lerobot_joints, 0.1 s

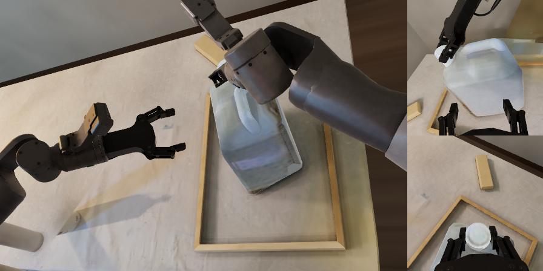R joints 83 27 -78 -93 101 46 -28, 547 75 238, 55 55 -62, 71 -71 0, 36. L joints -79 90 86 -122 -63 12 -29, 415 165 224, 50 -75 -44, -87 -44 -22, 71. Camera 142 -207 717, 41 48 -78, 22 -88 -43
{"right_j1.pos": 83.0, "right_j2.pos": 27.3, "right_j3.pos": -77.7, "right_j4.pos": -92.6, "right_j5.pos": 101.4, "right_j6.pos": 45.6, "right_j7.pos": -27.7, "right_grip.pos": 49, "left_j1.pos": -79.4, "left_j2.pos": 90.4, "left_j3.pos": 86.0, "left_j4.pos": -121.8, "left_j5.pos": -62.8, "left_j6.pos": 11.8, "left_j7.pos": -29.4, "left_grip.pos": 99}

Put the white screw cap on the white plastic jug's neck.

{"right_j1.pos": 80.5, "right_j2.pos": 24.5, "right_j3.pos": -76.4, "right_j4.pos": -95.4, "right_j5.pos": 110.5, "right_j6.pos": 41.4, "right_j7.pos": -46.2, "right_grip.pos": 0, "left_j1.pos": -79.4, "left_j2.pos": 90.4, "left_j3.pos": 86.0, "left_j4.pos": -121.8, "left_j5.pos": -62.8, "left_j6.pos": 11.8, "left_j7.pos": -29.4, "left_grip.pos": 100}
